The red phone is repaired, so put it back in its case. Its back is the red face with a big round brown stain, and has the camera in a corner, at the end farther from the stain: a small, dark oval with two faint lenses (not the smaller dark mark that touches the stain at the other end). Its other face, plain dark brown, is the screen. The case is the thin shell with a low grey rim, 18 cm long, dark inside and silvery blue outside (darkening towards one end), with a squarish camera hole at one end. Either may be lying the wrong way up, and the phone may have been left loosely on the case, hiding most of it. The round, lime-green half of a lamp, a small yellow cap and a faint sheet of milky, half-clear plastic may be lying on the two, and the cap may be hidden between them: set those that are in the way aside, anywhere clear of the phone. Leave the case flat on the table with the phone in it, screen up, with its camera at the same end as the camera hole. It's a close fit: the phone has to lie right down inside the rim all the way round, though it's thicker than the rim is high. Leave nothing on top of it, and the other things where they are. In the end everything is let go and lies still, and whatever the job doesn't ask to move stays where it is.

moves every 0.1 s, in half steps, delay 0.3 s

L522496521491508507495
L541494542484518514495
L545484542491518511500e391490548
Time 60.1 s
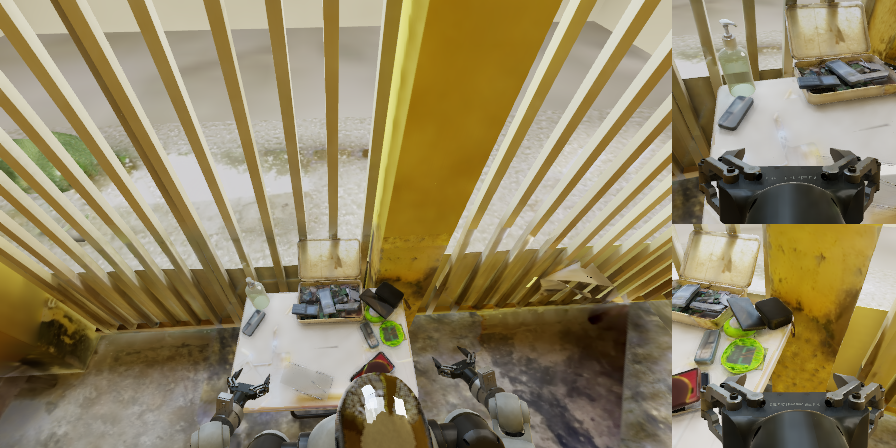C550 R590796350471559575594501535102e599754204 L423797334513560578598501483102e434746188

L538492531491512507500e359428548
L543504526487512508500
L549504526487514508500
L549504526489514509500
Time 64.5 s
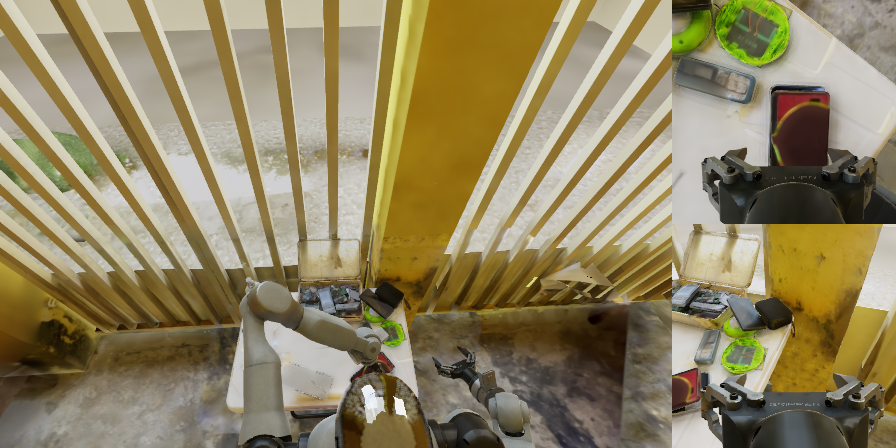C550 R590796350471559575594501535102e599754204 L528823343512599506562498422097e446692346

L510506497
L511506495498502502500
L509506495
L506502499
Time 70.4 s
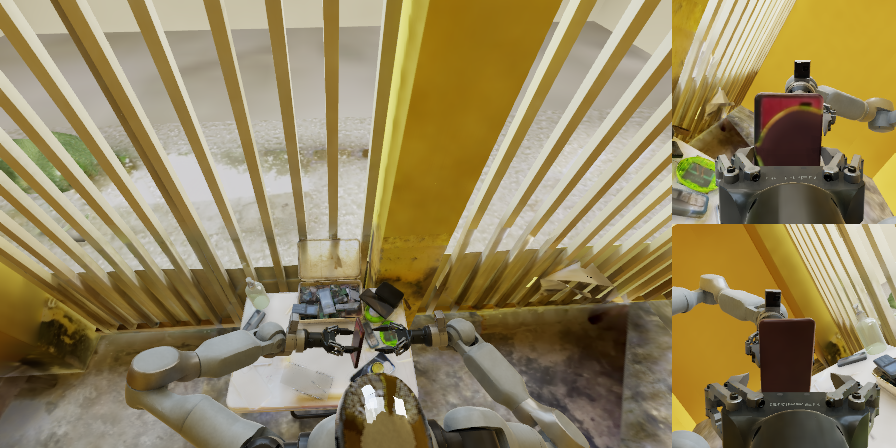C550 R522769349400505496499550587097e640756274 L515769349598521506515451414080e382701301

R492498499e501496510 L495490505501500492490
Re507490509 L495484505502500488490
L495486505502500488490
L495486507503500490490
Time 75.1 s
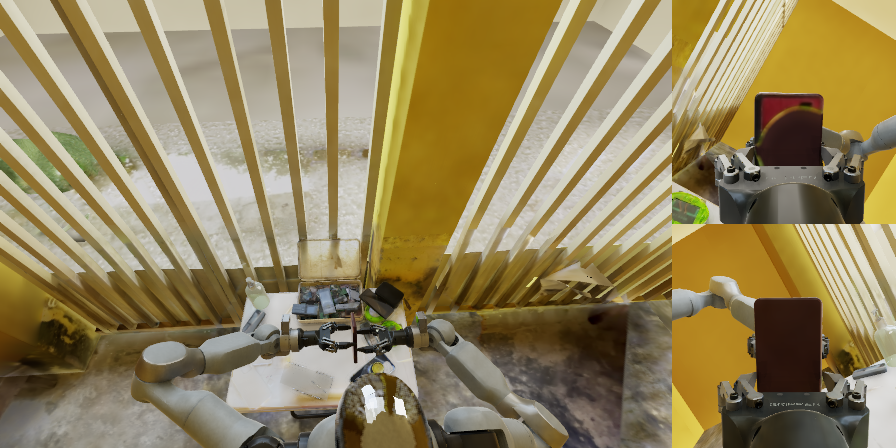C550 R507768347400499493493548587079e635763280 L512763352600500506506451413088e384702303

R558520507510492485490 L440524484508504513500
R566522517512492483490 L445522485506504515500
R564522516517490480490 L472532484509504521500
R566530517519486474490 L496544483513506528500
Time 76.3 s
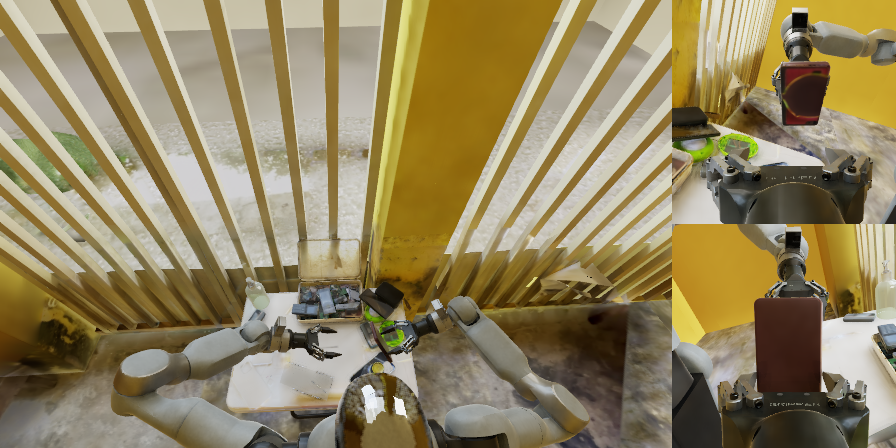C550 R535781348411537475485529595079e644747289 L500782350592539506517474405092e382693297

R555530511519484474490 L551550476510518530500e550488569
R531516510512492485490 L535530478506512519500
R529514510512492485490e511466511 L535530478506512517500
R541526507517486478490e510460515 L541550481507514525500
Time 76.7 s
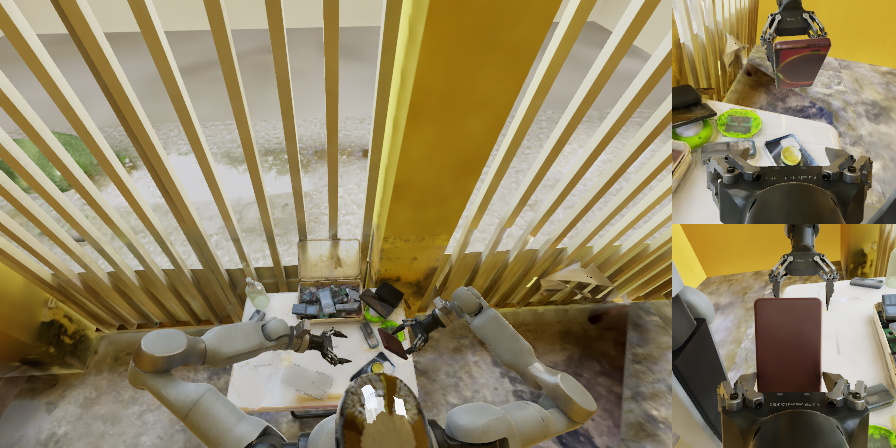C550 R548790349425560471476517596079e647739294 L510795348578562503513488402092e391688311

R535518511512490481490 L539534479504514519500
R531516508512490483490 L537534481504514519500
R539524509515488480490 L540550483505516525500
R529516506512490485490e507470505 L539538483504514519500
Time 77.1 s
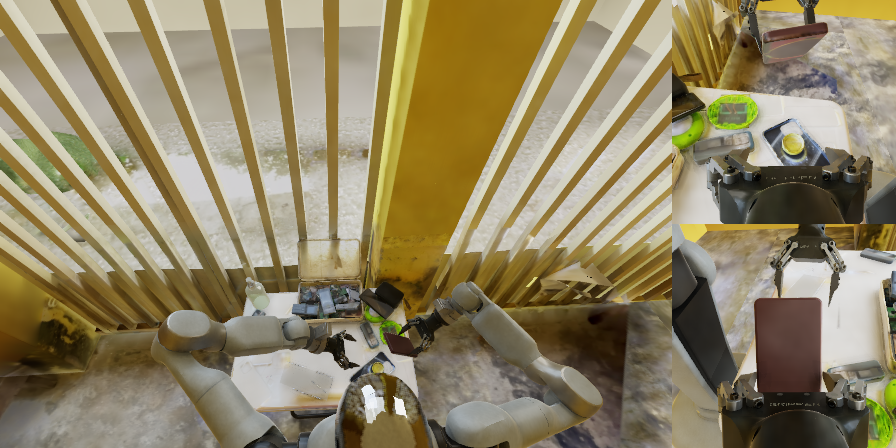C550 R554794350434570471472513595079e648734296 L516801347570572502509494401092e400687322

R529516506512490485490e509468505 L534540488504512519500
R537522509515490480490 L538550489503514523500
R531518508514490484490 L542544485504516519500
R524512505510492487490 L527540491502512514500e554524531
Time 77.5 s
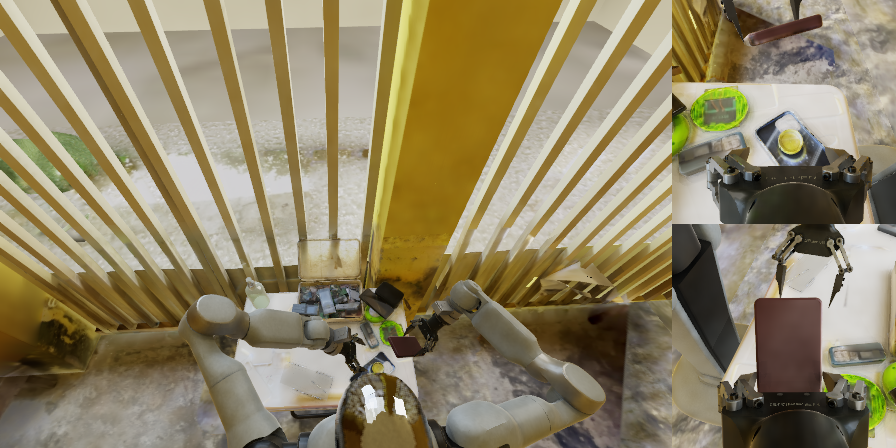C550 R562799351448581473464508593079e649730297 L524811346556583500501499400092e416687334

R521510507507494489490 L519536490501508510500e538528521
R515508506507494493490e505476505 L517530492499506508500
R512506504507496495490e505472505 L513524492499506506500
R513506506505498493490 L509520493499506506500
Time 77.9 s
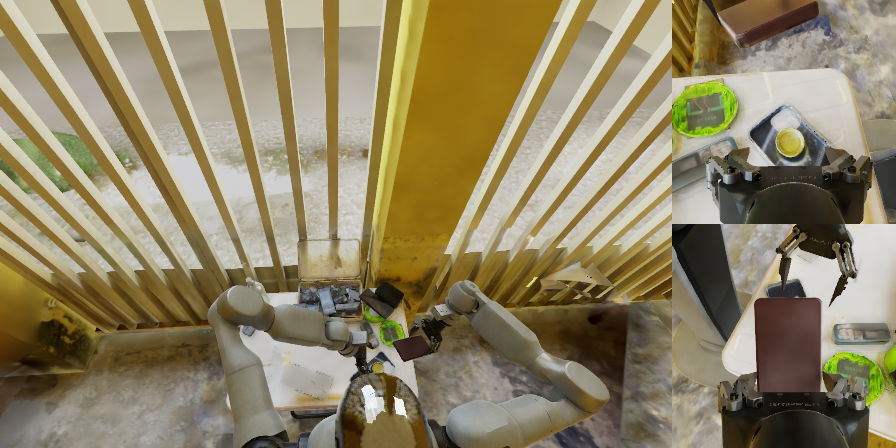C550 R568802352458588477459505591079e650727297 L531819345546589498493501400092e429689341

R509504507505498495490 L505518491499506506500
R505502505 L507514491
R505502505502498498490 L505512489
R507504507504498497490e503482504 L505512491499504504500
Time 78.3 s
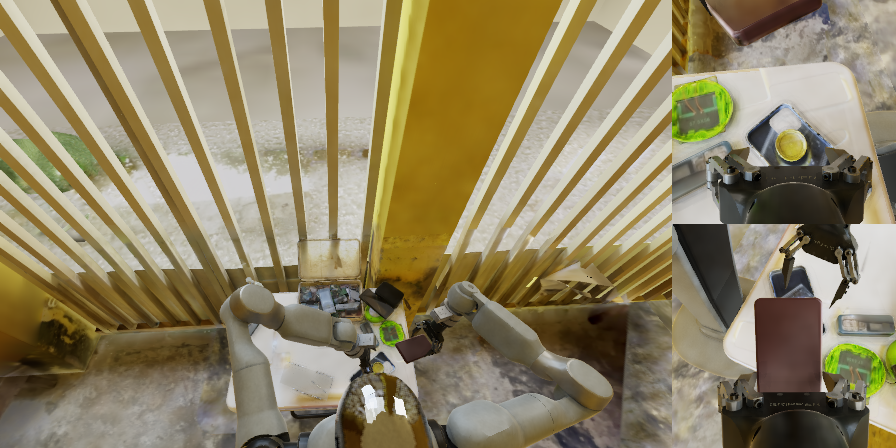C550 R570804352463590478457504590079e650724298 L533823345542591497491501400092e434692343

R505504505e503478506 L505512491499504504500
R507502505502500496490 L507510491
R505500507 L501508490
R501498506 L499504490
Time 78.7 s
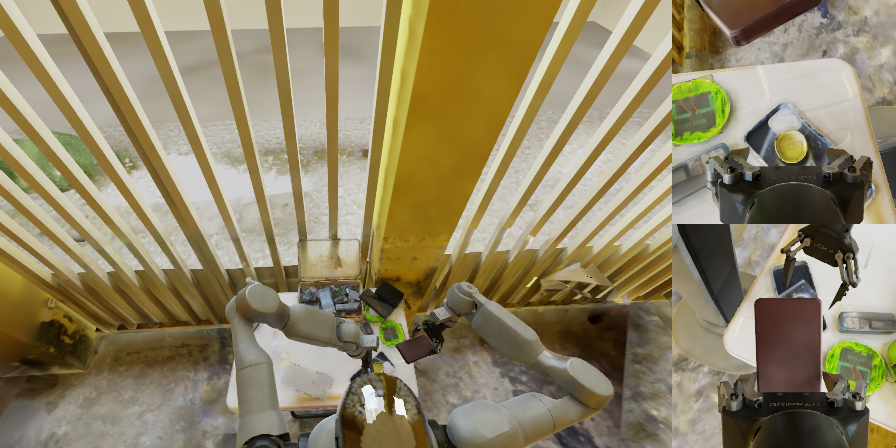C550 R571805352464591479455503589079e651723298 L534825345541591497490501401092e437693344

R499500504 L499502490
L499502490
R499500504 L499502492
R499498504 L499502494
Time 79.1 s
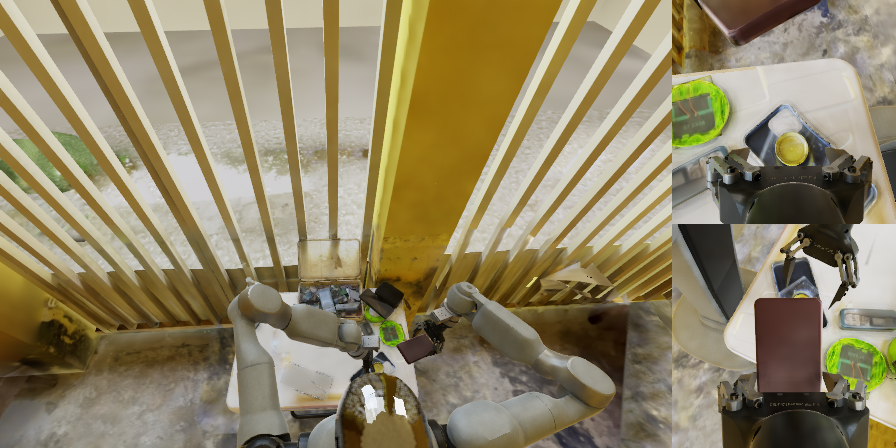C550 R572805352465592479455503589079e651722298 L534826345541591497490501401092e438694345

L501500496
L501500496
hold
hold
hold
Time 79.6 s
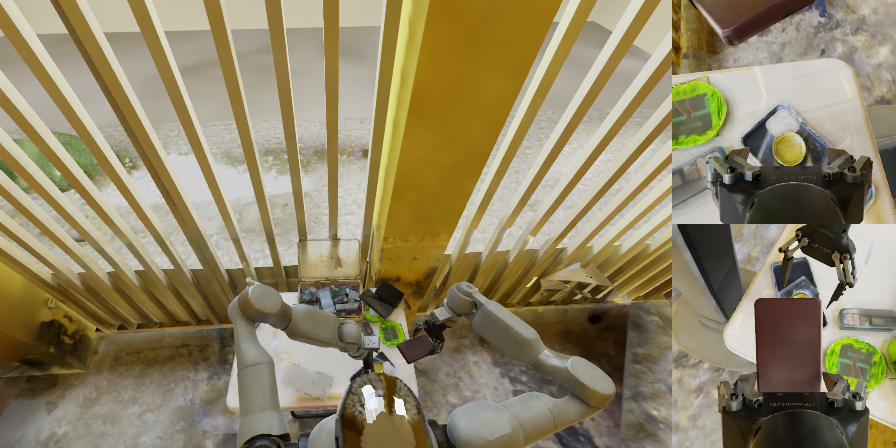C550 R572805353466592480455503589079e651722298 L535826344540591496489501401092e438694345

hold
L500500500500500502471
L500500500500502502471
L500500502500500500479
L499498506502500500495
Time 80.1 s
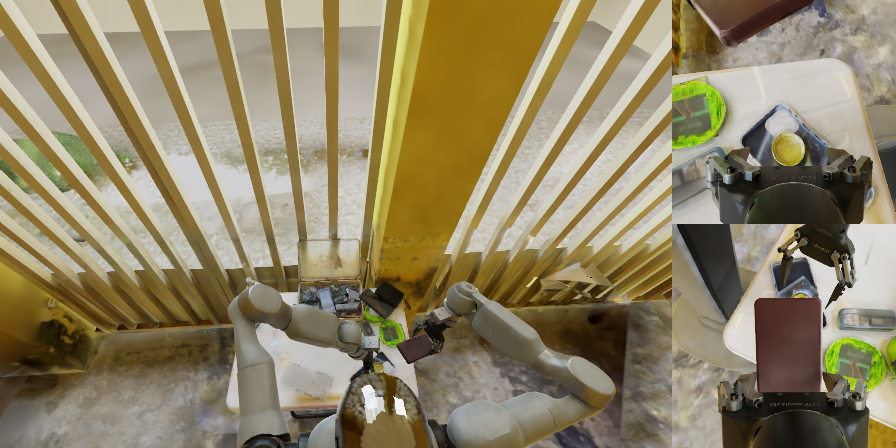C550 R572805353465592480455503589079e651722298 L534826343540592496489500401085e438694345

hold
hold
hold
L500512498
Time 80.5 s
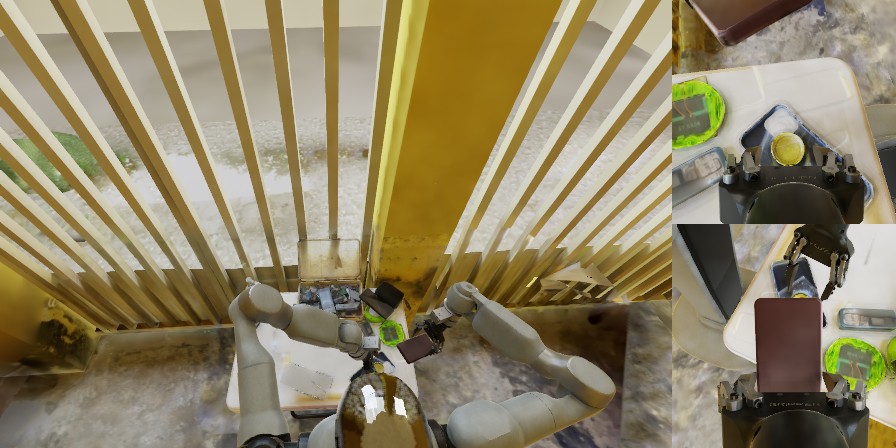C550 R572805353465592480455503589079e651722298 L534826344540592496488501401064e439694345

L500520498
L500522498
L500516502
L500514502
L500514502
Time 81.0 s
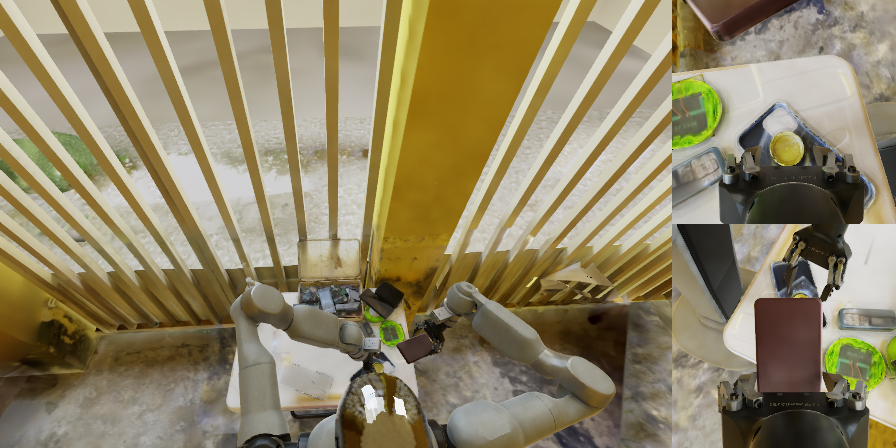C550 R572805353465592480455503589079e651722298 L535829343540592496488501401064e439695345

L502514500
L502514500
L500510500
L498504500
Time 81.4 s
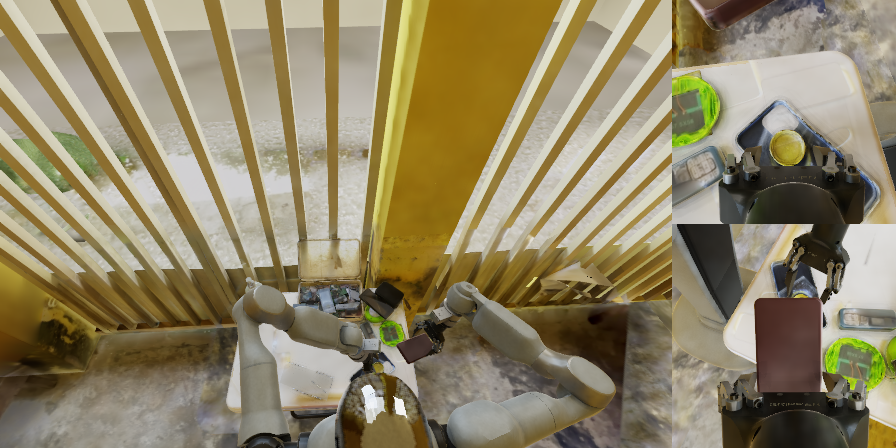C550 R572805353465592480455503589079e651722298 L535831343540592496488501401064e440697346

hold
hold
hold
L500502502500500500460
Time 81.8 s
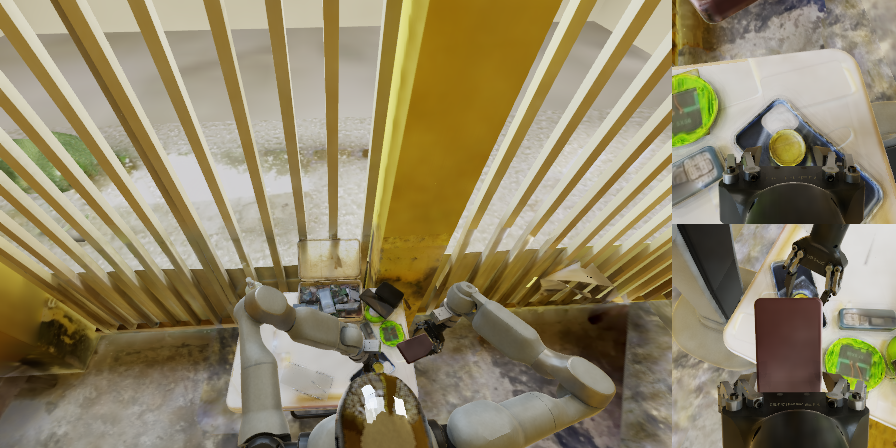C550 R572805353465592480455503589079e651722298 L535832343539592496488501401064e441698346

L500502500498500500460
L500500500498500500460
L500500500500500500460
L500500500500500500460
L500500500500500500460
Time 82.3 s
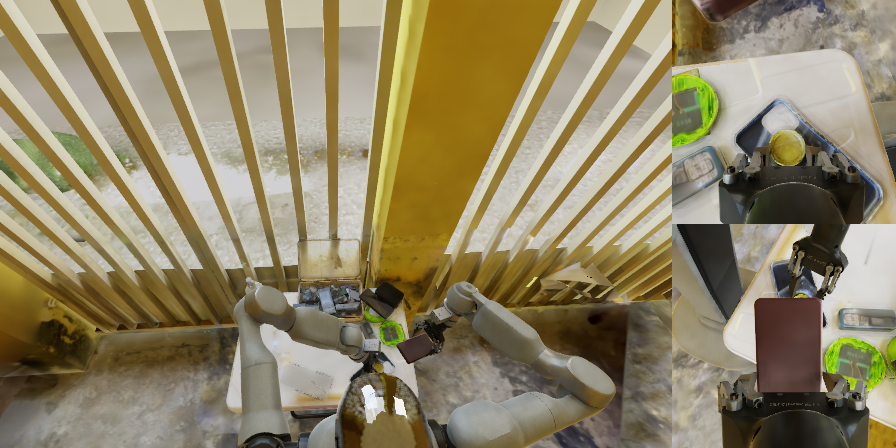C550 R572805353465592480455503589079e651722298 L535833343540592495488500401044e441698346

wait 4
R529504494502514496490 L500480500
R558506487505530493490 L500460500
R577496482508528485490 L485446510500502498490
R574486485509520479490 L468442516500504498490
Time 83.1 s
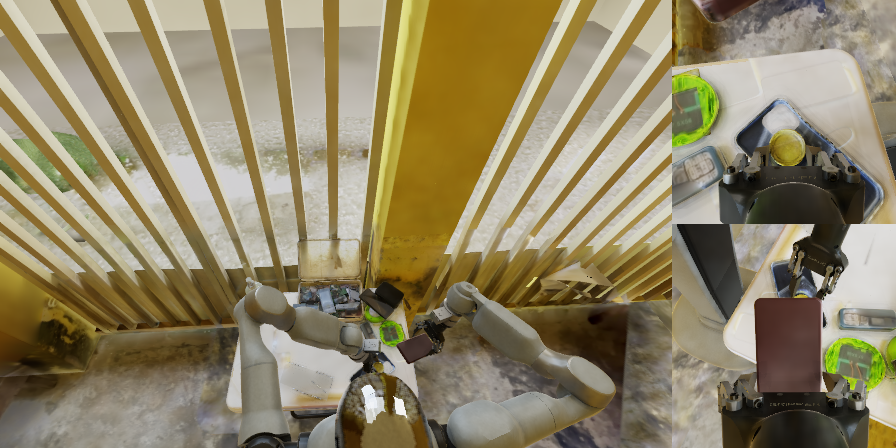C550 R573805353465592483459502591079e652720295 L534832343539592495488500401044e439696345

R552484491508514483490 L467456518502504500490
R536478503510506481490 L461474517500506500490
R533470510511500475490 L445482521500508500490e456482480
R523470511509500481490 L444486529e456488480
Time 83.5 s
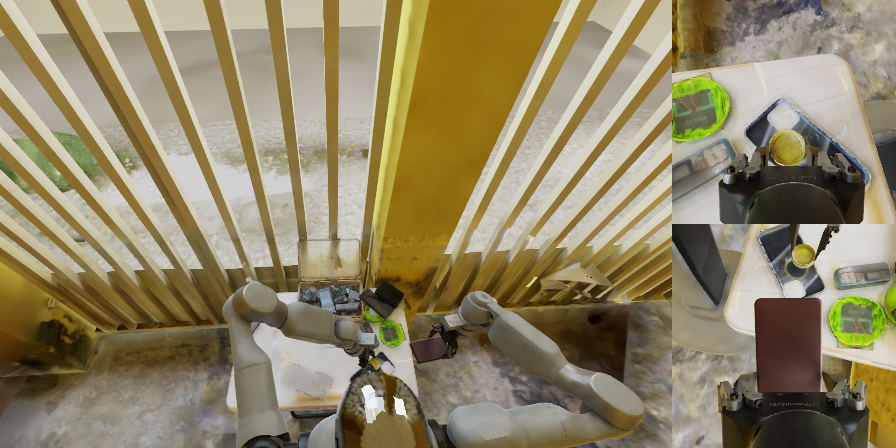C550 R586804351473596492474501597079e655714286 L530822346540592495486500401044e435690343

R493480519508492483490 L448492530500504500490
R476486531509486479490 L442498531500510500490
R462488527508484483490 L443500535502506500490
R451502520505484489490 L452504530502504500490
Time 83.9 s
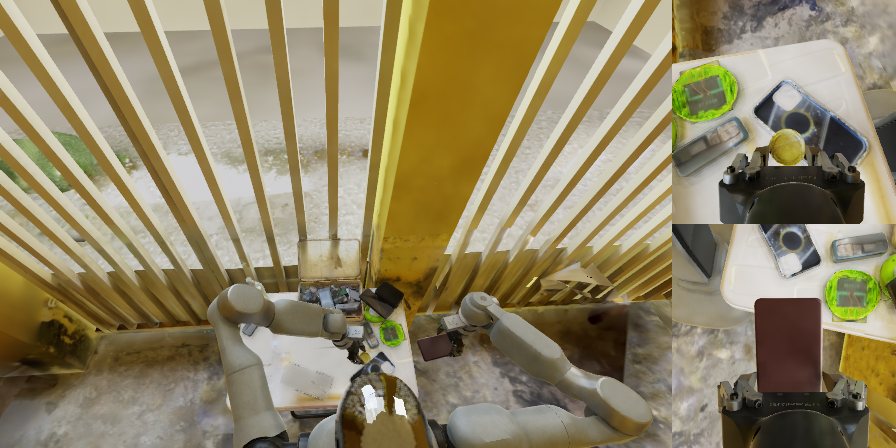C550 R593800353489599499476498597079e655713286 L520819349539592493481500402044e428686340

R438518514503482492490 L450510526500506500490
R428524513501480492490 L446514529500506500490
R457514507501488494490e479500552 L465508524
R458518501498490498490 L473520519e486518498
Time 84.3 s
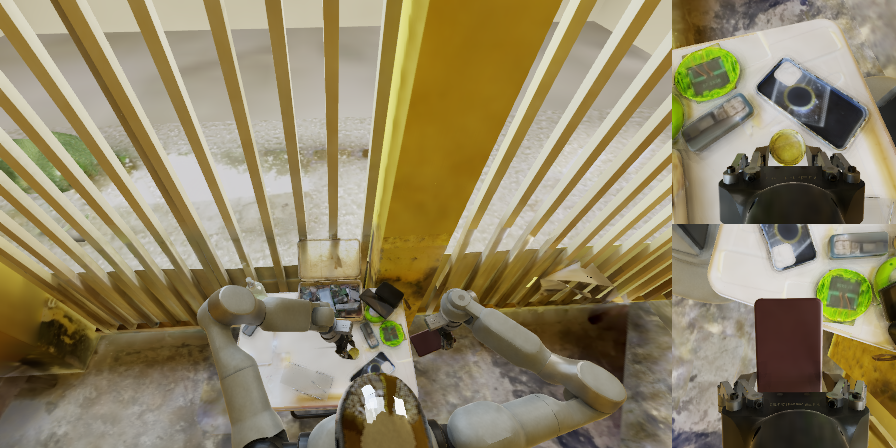C550 R584800360501600505464496593079e651719299 L508820354539592490474500403044e423684337

R450526500498488498490 L474534515500502500490
R434534494498484498490 L467544518500504500490
R459522493498490498490e479494540 L480526514
R460526485496492499490e481488536 L491520507
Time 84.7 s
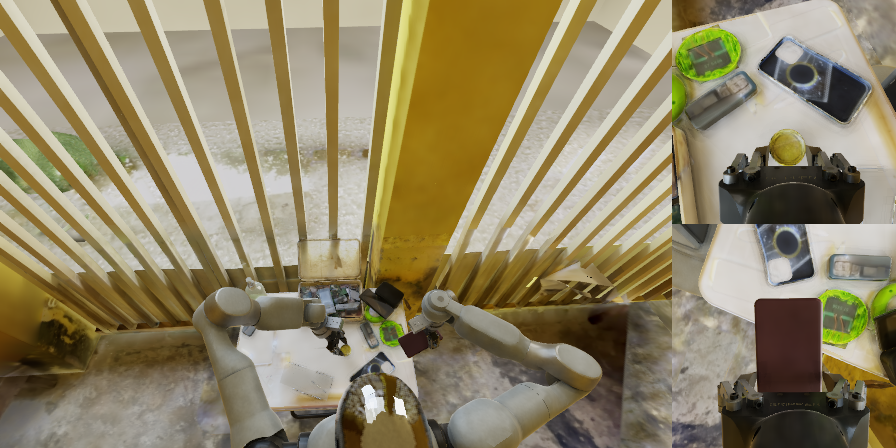C550 R573804361503600505455497589079e646721310 L501825358539592489473500404044e421686336

R453528488498490500490 L501522504
R440536480498486500490 L502528502
R461524487498492500490 L500518502
R463526477496492501490e478494529 L500506502
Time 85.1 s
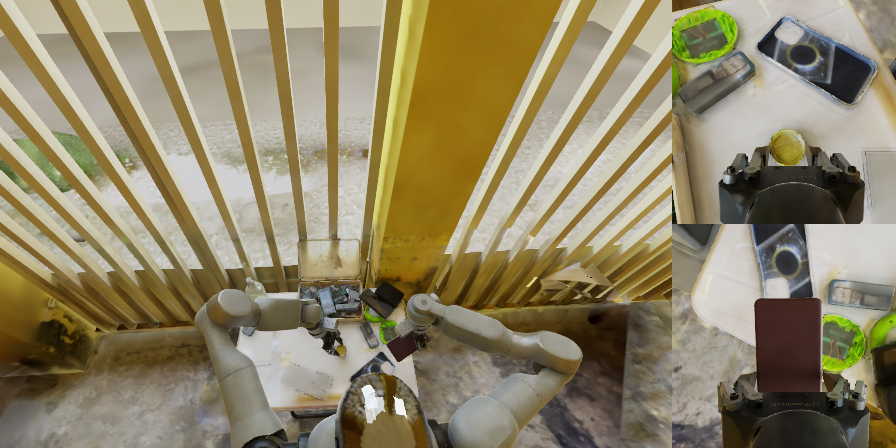C550 R563809359504600504449498586079e640723319 L498830359538592488471500404044e420690337

R453532474496492501490e473494537 L501500504
R449534471496490499490 L501500504
R464522481498492502490
R474522483498494502490
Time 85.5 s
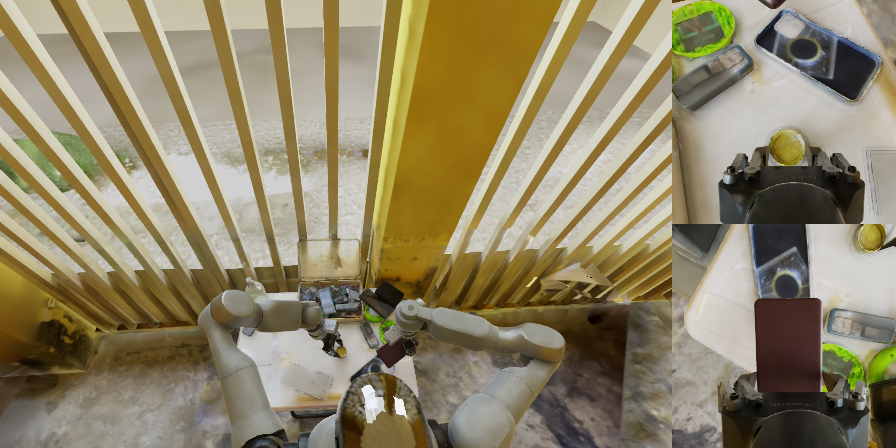C550 R554815356503600503443499582079e635725325 L498833359538592489471500404044e421692338

R478526481e484498518
R478526479496496501490e481494520
R486518486
R487512490
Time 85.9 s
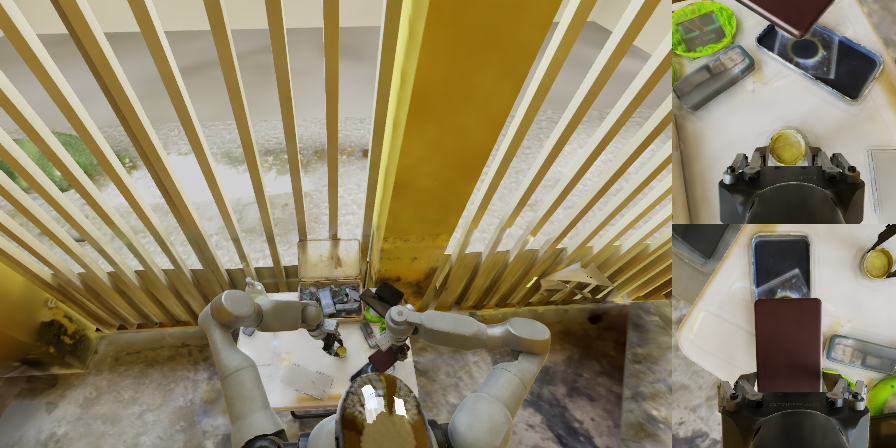C550 R546820352501600502440499580079e631726330 L498833360538592489471500404044e421692338

R487512490498498500490
R491512489
R493510491498498500490e493490509
R493510491e493488509
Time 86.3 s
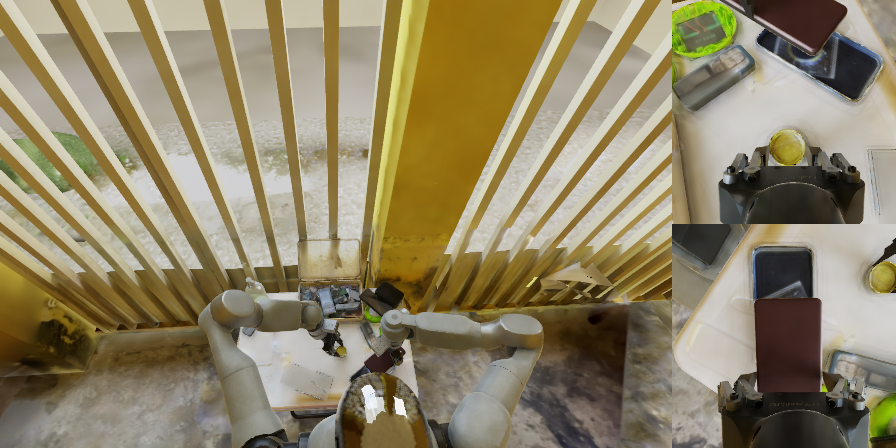C550 R544822350501600501439500579079e628726333 L498833360538592489471500404044e421692338

R495508495500498500490
R495508493
R497506494
R499504494
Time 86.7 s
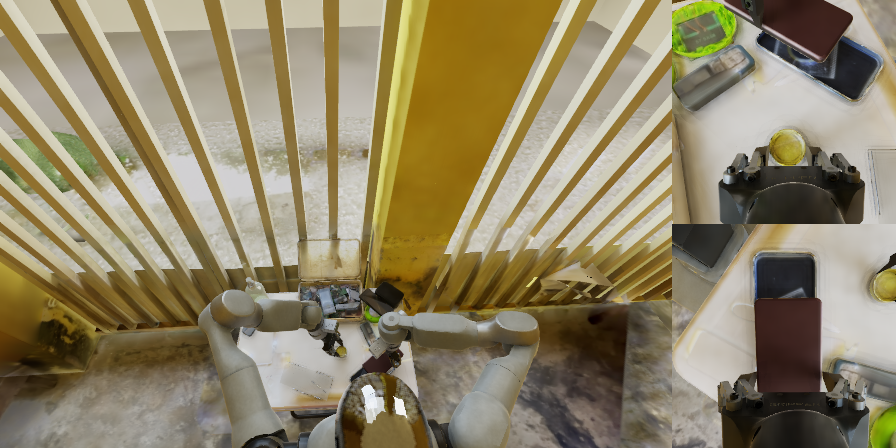C550 R542824349501600500438500579079e626725334 L498833360538592489471500404044e421692338

hold
hold
hold
hold
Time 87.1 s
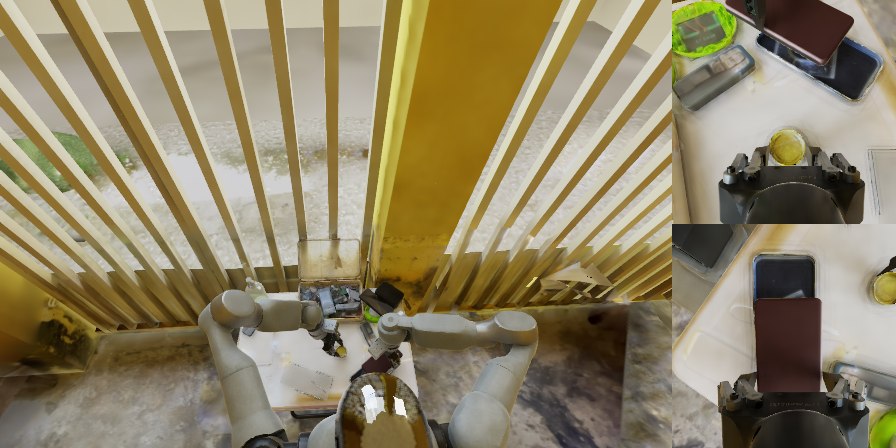C550 R542825348500600500438500578079e625727334 L498833360538592489471500404044e421692338

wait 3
R478508483 L500498500500500500514
R458516464 L500496500500500500514
R451526455 L500472500500500500511
R448532449495502505490e474618454 L500452500
R466520469 L502462500
R486512486 L488474496
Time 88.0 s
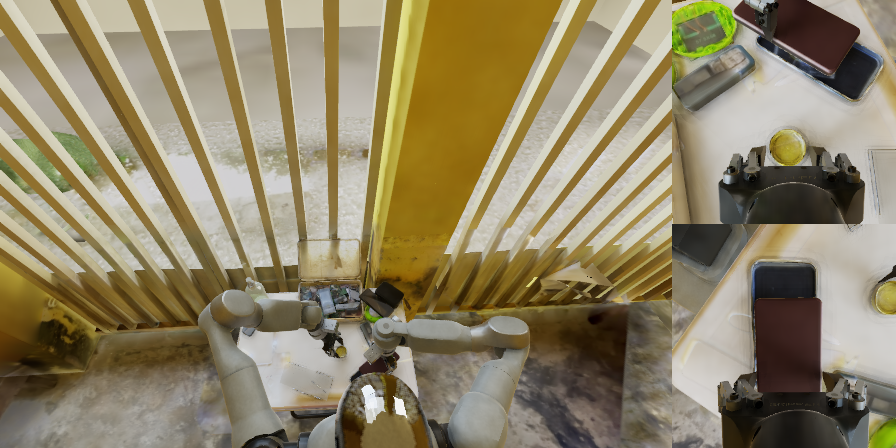C550 R537827345502600502437500578079e623735333 L498832360538592489471500404054e421692338

R498508502 L477476493
R500508502 L474476499
R500508502 L480482495
R500506502e499492506 L482484496
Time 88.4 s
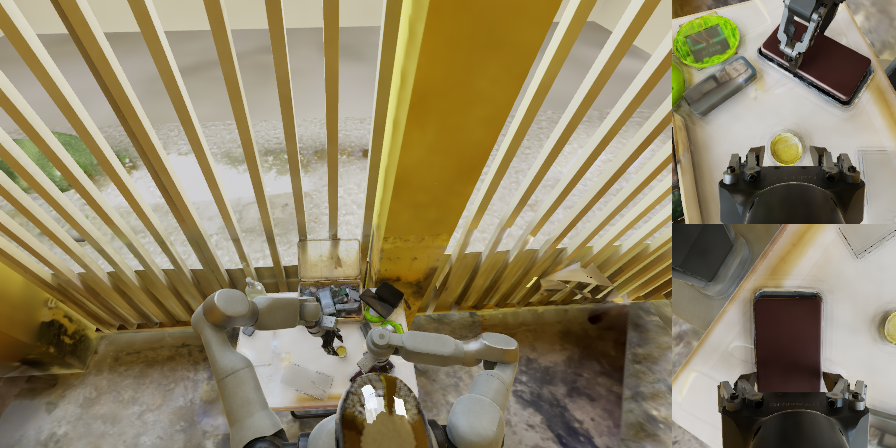C550 R532832340500600500438500578079e619750327 L497825360538592489471501404056e419687336

R500506502e499490508 L486488496
R502504502 L488490496
L488490496
R500502502 L488490496
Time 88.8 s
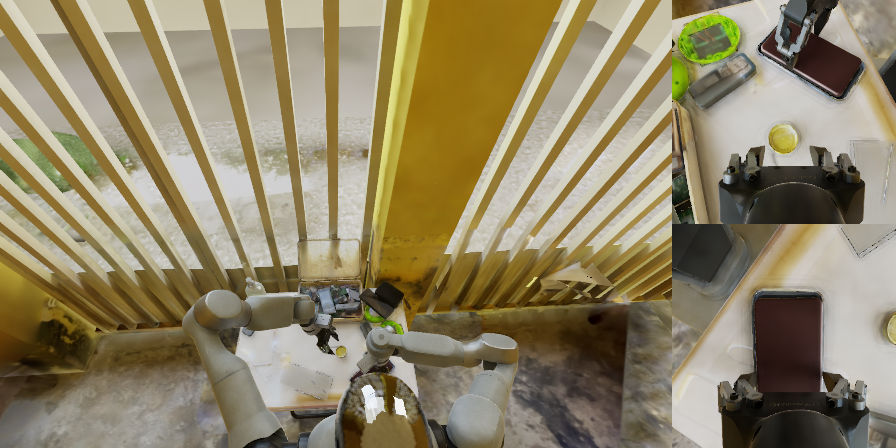C550 R532833340500600500438500578079e619750327 L493821360538592489471501404056e415684333

L490492497
R500502502 L492492497
L494496497
L496498498
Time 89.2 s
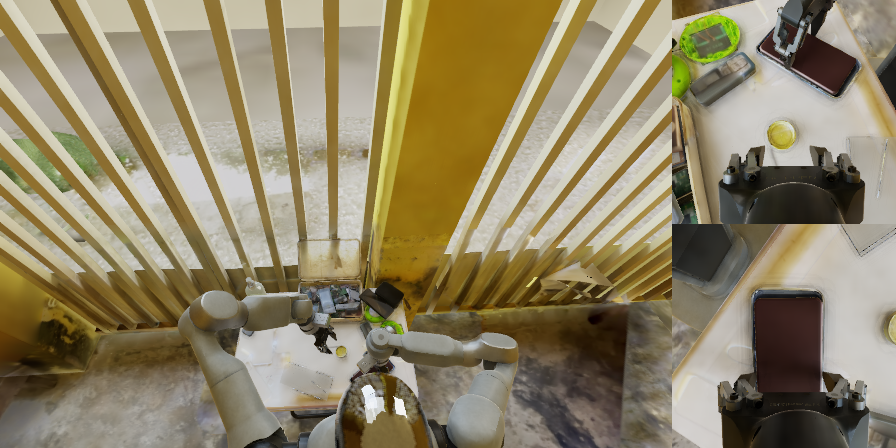C550 R532834340500600500438500578079e619750327 L491819359538592489471501404056e414682332

hold
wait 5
R500500500500500500516
R500498500500500500516
R500478500500500500514
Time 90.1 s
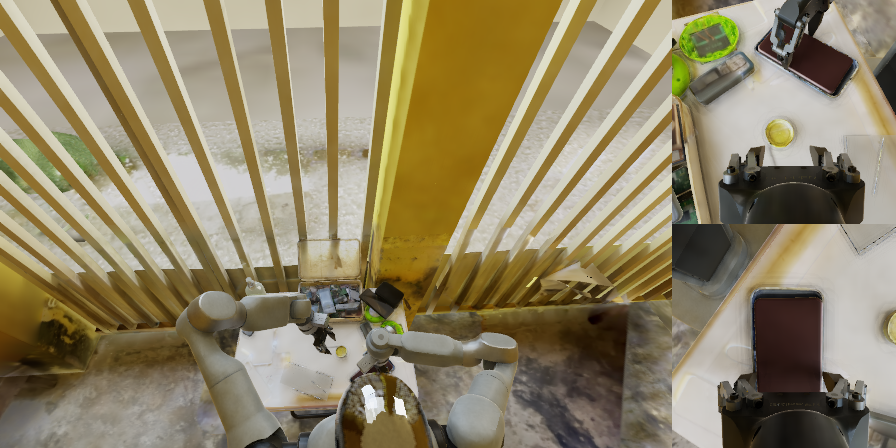C550 R532834340500600500438500578079e619750327 L490819359538592489471500404056e413682331

R500458498500500500505
R509430511
R523414523
R545416544
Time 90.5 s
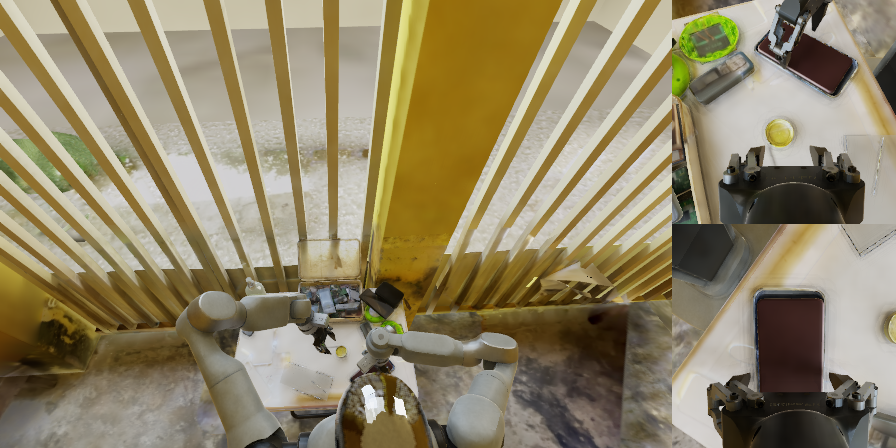C550 R532830340500600499437501578094e620747328 L490819359538592489471500404056e413682331

R556428550
R538460533e528446502
R514486514e510476503
hold
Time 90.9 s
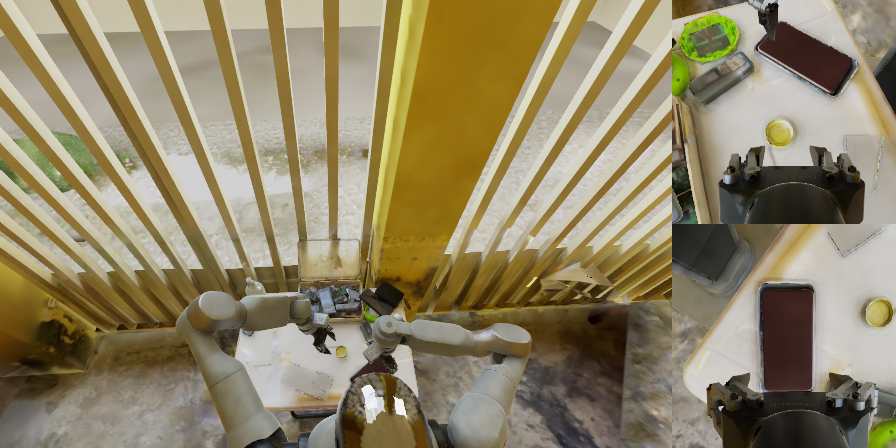C550 R539815345500600499437500578094e625737330 L490819359538592489471500404056e413682331

hold
hold
hold
hold
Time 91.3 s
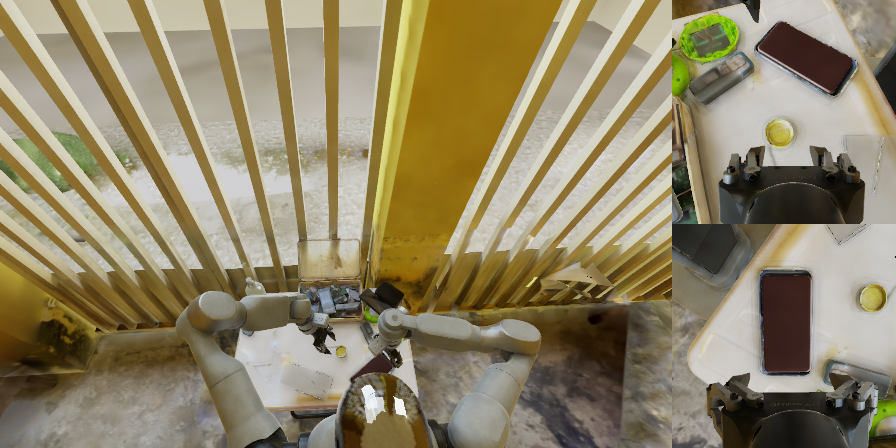C550 R540813347500600500437500578094e627732330 L490819359538592489471500404056e413682331

hold
hold
hold
hold
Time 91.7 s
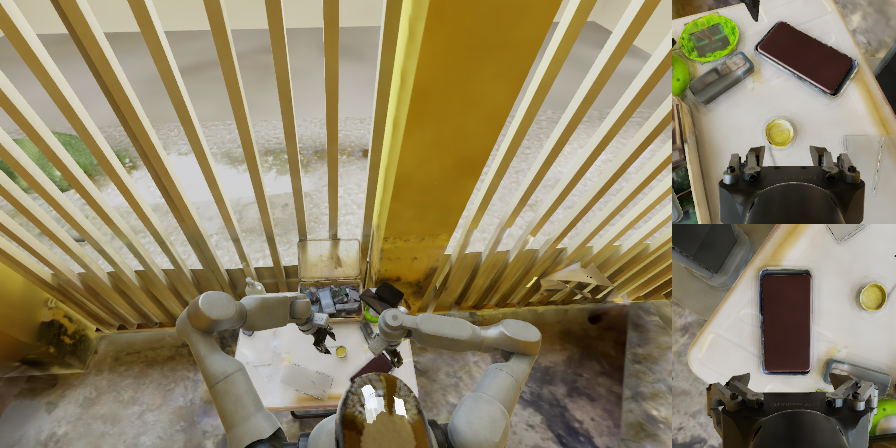C550 R541813347500600500438500578094e628732330 L490819359538592489471500404056e413682331

hold
hold
hold
hold
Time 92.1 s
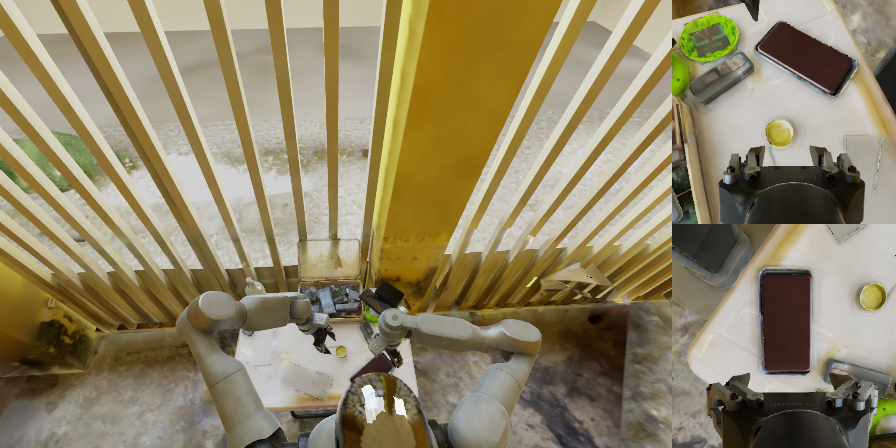C550 R541813347500600500438500578094e628732330 L490819359538592489471500404056e413682331

hold
hold
hold
hold
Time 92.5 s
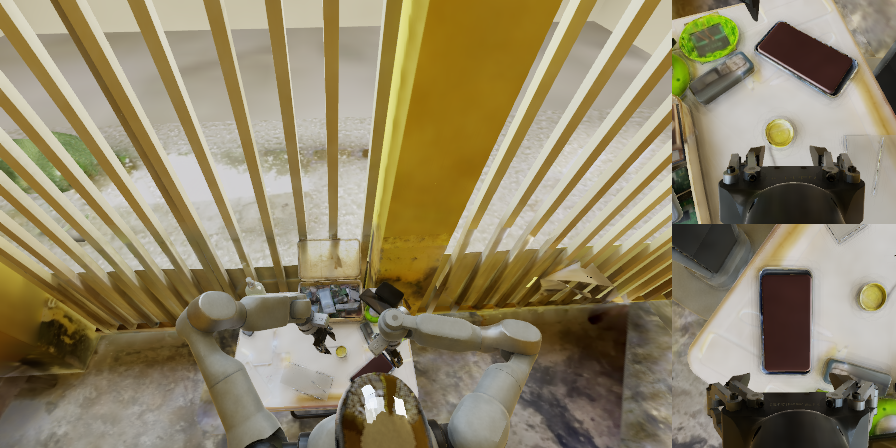C550 R541813347500600500438500578094e628732330 L490819359538592489471500404056e413682331

done
